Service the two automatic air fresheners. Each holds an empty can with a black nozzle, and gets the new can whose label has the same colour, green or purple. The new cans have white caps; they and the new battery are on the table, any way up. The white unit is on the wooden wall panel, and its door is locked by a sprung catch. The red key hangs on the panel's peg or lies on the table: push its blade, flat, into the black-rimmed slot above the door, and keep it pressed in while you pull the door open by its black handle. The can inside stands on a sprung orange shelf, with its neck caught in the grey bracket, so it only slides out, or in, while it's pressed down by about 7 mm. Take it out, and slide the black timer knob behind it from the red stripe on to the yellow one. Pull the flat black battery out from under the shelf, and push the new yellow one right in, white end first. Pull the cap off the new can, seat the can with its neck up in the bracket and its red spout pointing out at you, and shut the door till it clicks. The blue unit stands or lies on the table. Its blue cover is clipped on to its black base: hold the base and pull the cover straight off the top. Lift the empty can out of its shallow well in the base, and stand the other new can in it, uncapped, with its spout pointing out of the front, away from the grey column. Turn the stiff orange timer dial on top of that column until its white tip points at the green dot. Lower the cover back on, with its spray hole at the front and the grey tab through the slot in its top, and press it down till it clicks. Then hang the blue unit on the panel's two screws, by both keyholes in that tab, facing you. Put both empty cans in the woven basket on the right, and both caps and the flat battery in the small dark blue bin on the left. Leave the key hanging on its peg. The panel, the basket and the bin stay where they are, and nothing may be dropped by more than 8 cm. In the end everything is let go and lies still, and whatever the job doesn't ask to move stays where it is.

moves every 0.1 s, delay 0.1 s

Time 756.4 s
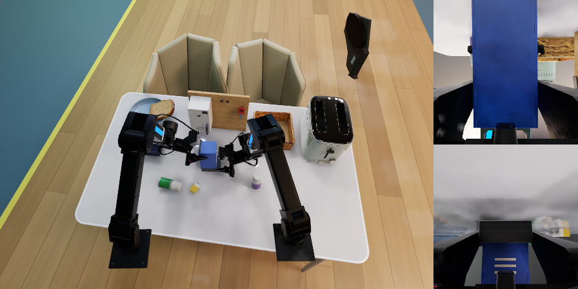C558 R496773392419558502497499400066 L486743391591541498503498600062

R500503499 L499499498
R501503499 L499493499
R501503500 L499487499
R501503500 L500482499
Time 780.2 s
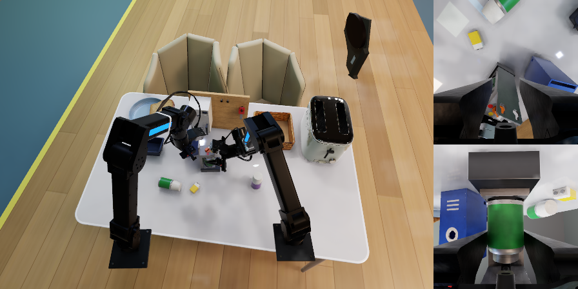C558 R486757391412548500500498400047 L463728376496600504449494586038

R511500500500500502490 L496512482498512508509
R517501500500500506490 L493516478498515510508
R523500500500500507490 L491521473497518513511
R525501498499499505490 L493522476497519512508
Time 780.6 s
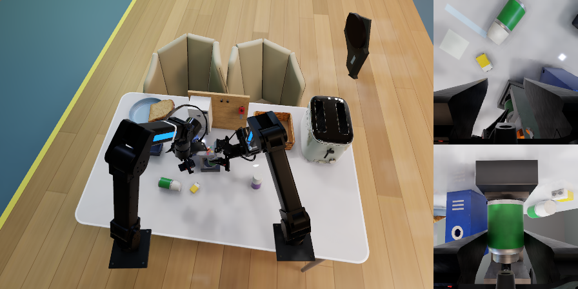C558 R492757392410544501498499400047 L462734367485599503467492594050

R529495498499499502490 L492524483498518512511
R533490498499498499490 L492526486497517512507
R523489499 L494518492498512509500
R518483502499498496490 L495516495498510507506
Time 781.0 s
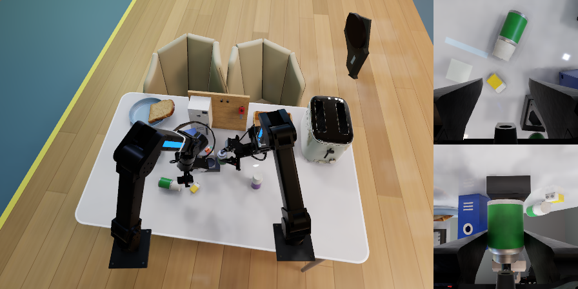C558 R504755393411545502498500400047 L460742362473596505488491599060

R518478505499499493490 L494518496498510508506
R523473509499500490490 L493521493497511509500
R518484507499500492490 L494514494498508506500
R518486504498500491490 L494514497498508506500
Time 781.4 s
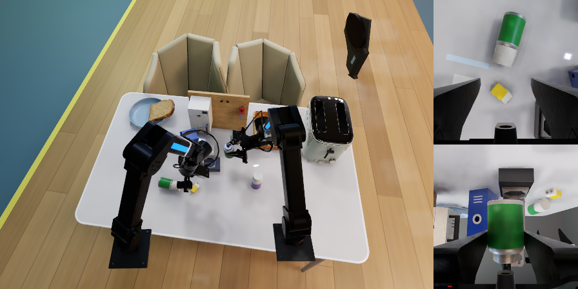C558 R510746397415552502498501400047 L459748361467594508500492600066

R520482505497500490490 L494518498498510508500
R524474509498500489490 L494522497497512509500
R518483506499500492490 L495514497498508506500
R518486503498500491490 L494515499498508506506
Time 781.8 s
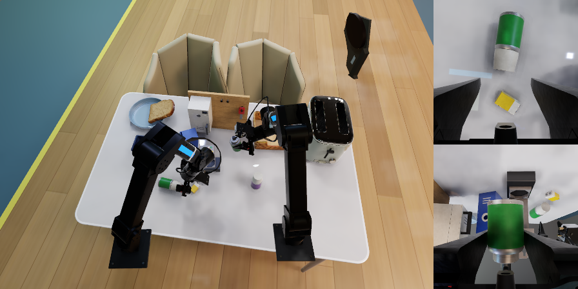C558 R518738401423563502498501400047 L457755360460591511513494599066

R522483506497500489490 L493520500498511508506
R525476510498501488490 L493524498497512510500
R530480512498501487490 L495514499498508506500
R532486510497501485490 L497505499499503503500
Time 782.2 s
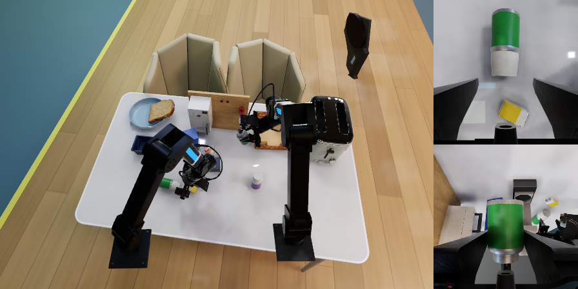C558 R527730405433574503497501400047 L456762361454588515526497597071

R526491506497500488490 L496500499
R528498507497500487490 L496500497
R531502510497501485490 L496501496
R527504508497501488490 L495501496
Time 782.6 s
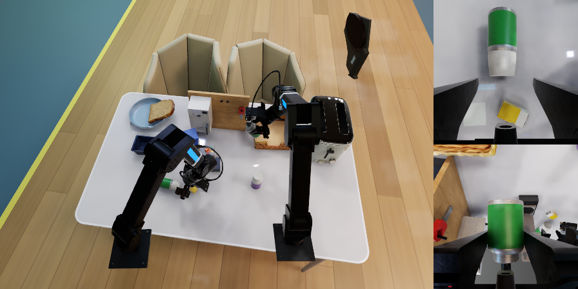C558 R538727411447585503497502400047 L456762361454587516526497596071

R527510507496501488490 L496501497
R529516509496501487490 L497500498
R527515508497501487490 L498500498
R527518508498501488490
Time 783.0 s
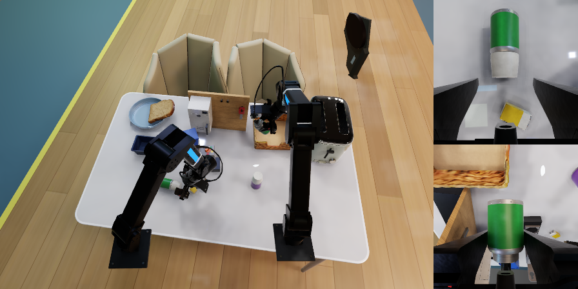C558 R548730415462592502496501400047 L455762361453587515527498596071

R526522509498501488490
R529527510497501487490
R530528511497501486490
R530528510498501486490
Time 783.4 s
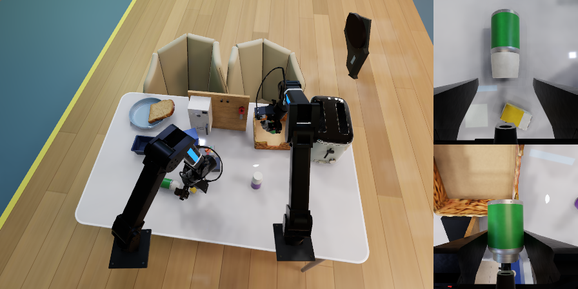C558 R558738421477597502496501400047 L455762361453587515527498596071

R529528509498501486490
R520518506498500491490
R519520505498500490490
R520526506498501488490
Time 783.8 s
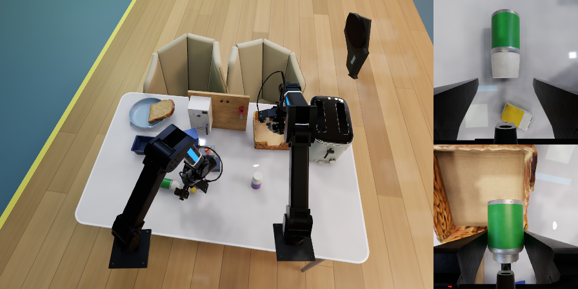C558 R566746425490599502495502400047 L455762360453587515527498596071

R518526504497501489490
R511526500497501489490
R506527499498501489490
R505532499498501488490
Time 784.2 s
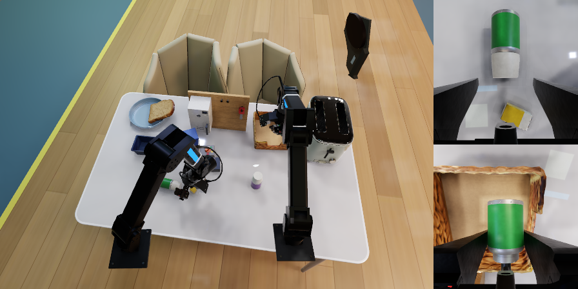C558 R571755426504600501495501400047 L455762360453587515527498596071

R503534497498501488490
R503526497499501489490
R504519498499502491490
R505512498499502494490
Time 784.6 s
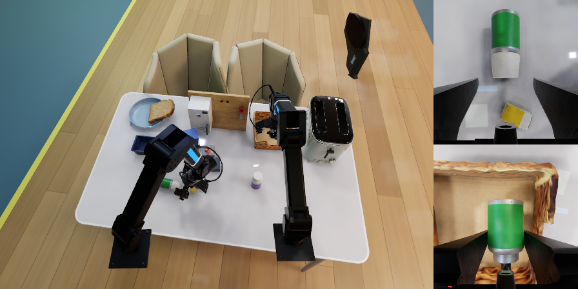C558 R570765426515599500496501400047 L455762360453587515527498596071

R504508497498502497490
R503504497499501498514
R502504495498501498514
R502503495498501498511
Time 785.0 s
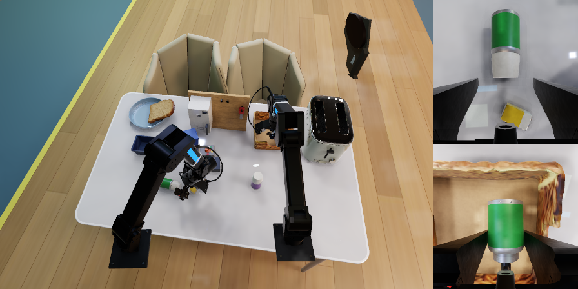C558 R571766427518598501496501400058 L455762360453587515527498596071

R502502496
R502502496
R502502496
R501502496
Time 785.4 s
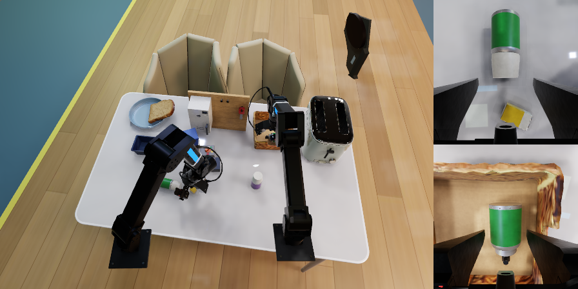C558 R571766426518598500495501400059 L455762360453587515527498596071

R500489497499500505500
R500479498499500509500
R500473500500500510500
R500482501501499507500
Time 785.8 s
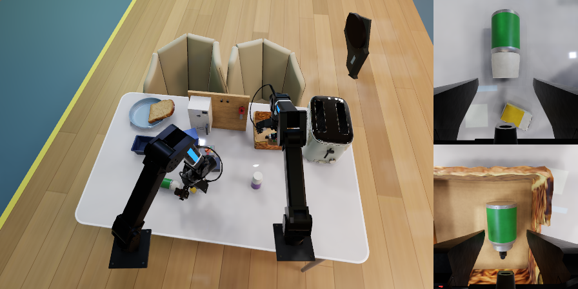C558 R572760426511599499494500400059 L455762360453587515527498596071

R497486500500499506500
R496488498499499506500
R498486499500499506500
R499486501501499505500
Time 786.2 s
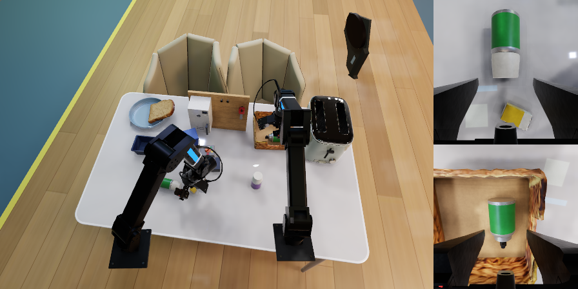C558 R571756425505600499494499400059 L455762360453587515527498596071

R499488501501499505500
R498491499500499505500
R498491499500499505500
R499490500500499504500
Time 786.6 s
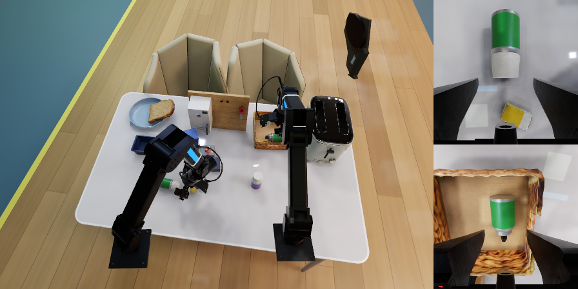C558 R571753425501600499494499400059 L455762360453587515527498596071

R499491501500499503500
R498493501
R498496501
R499498500
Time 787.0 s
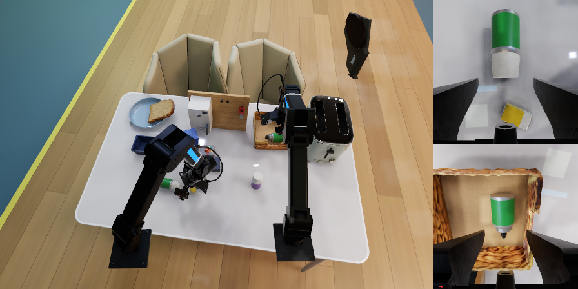C558 R571751425499600499494499400059 L455762360453587515527498596071

R499498501
R499498501
R499499500
R499499500
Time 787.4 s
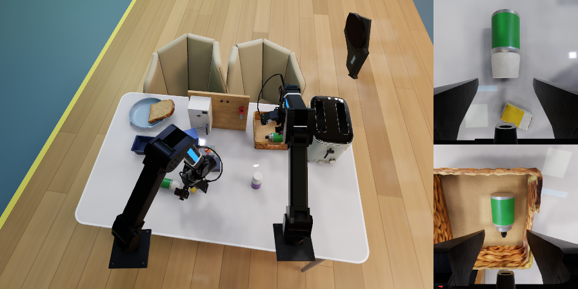C558 R571751426499600499494499400059 L455762360453587515527498596071

hold
hold
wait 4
R488497491501501507500 L496508502
R476494481502501514500 L491517503
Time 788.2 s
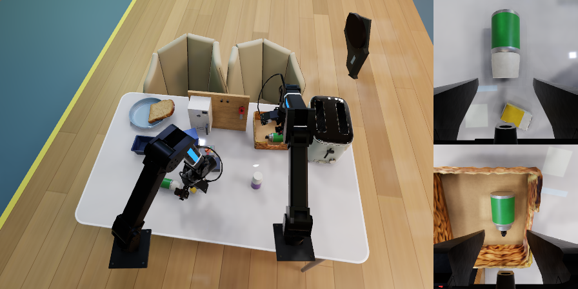C558 R570751424496600499495499400059 L455763361453587515527498596071

R478493486502501513500 L492516502
R477494488503501514500 L492516503
R473495482502502516500 L492518504
R477494485501502513500 L493516503
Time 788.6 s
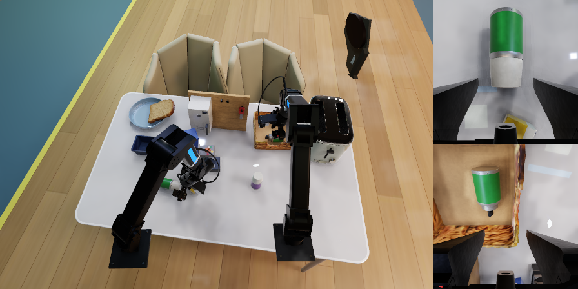C558 R560748416476597501494499400059 L451769361453587514526498597071

R476493487502502513505 L496509503
R472493482502502515505 L498505502
R476494485502501514500 L500504501
R475493486502501514500 L500503501500501500460
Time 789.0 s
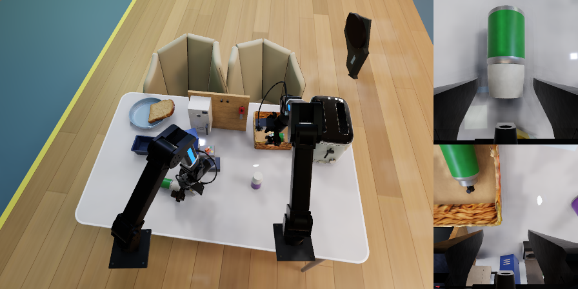C558 R551746409460592503492500400063 L450772362453587514526498597071

R472492483502502516500 L500502500499501500460
R476493485501502513500 L500501501500501500460
R475493486502502514500 L500491500500500500460
R472492482502502516500 L500480500500500499460
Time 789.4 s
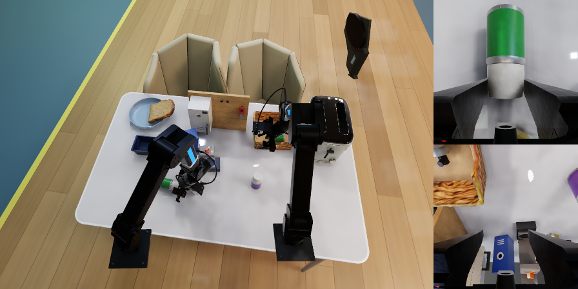C558 R543744403445583506490501401063 L449771362453587514527499596043

R476492486501501514500 L501480500500500500460
R475491486502501514500 L505480500499500496490
R472491482502502516500 L509479497498499491490
R477492485501502514500 L510482499499500491490
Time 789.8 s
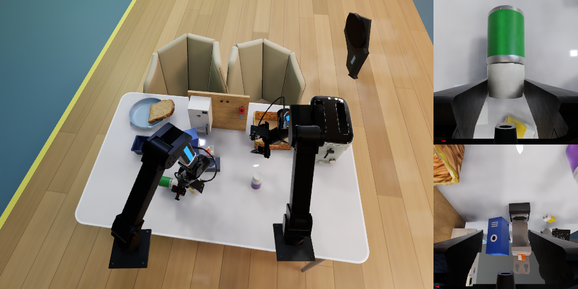C558 R533742395430571509487500401063 L452764361459590513525498597043

R476491486502502514505 L513483499499499489490
R472490483502502516505 L516482497498499486490
R477492487502501514500 L515484499498499488490
R476491486502501514500 L515484499498499488490
